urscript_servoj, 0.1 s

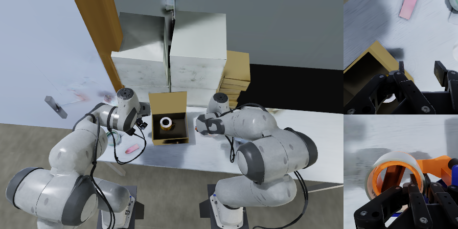R joints 0 -3 11 -155 1 151 22, 400 -229 88, 0 0 -100, 19 98 0, 14. L joints -16 -21 -2 -156 -1 136 22, 374 187 184, 3 -1 -100, 61 79 1, 48. Camera -94 10 1211, 46 -1 -89, -1 -100 0
servoj([0.0062, -0.0594, 0.1869, -2.7054, 0.0097, 2.6372, 0.3917]) # right
rq_move(214) # right
servoj([-0.2707, -0.3729, -0.0362, -2.7160, -0.0157, 2.3734, 0.3791]) # left
rq_move(114) # left

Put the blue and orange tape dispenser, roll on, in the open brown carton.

servoj([0.0325, -0.1510, 0.1954, -2.6904, 0.0510, 2.5341, 0.3553]) # right
rq_move(255) # right
servoj([-0.2667, -0.4133, 0.0013, -2.7690, -0.0019, 2.3765, 0.4781]) # left
